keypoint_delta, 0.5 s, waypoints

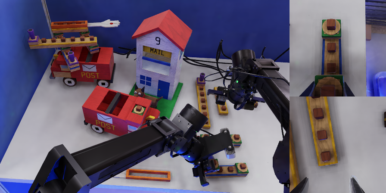R 304 628 552, 7 92 38, 98 0 -20, 45. L 207 646 346, 69 73 3, 4 0 -100, 31. Camera 701, 2 73 68, 100 -3 0

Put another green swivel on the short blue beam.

R500500500504500499495499501 L494510497499499531501499469
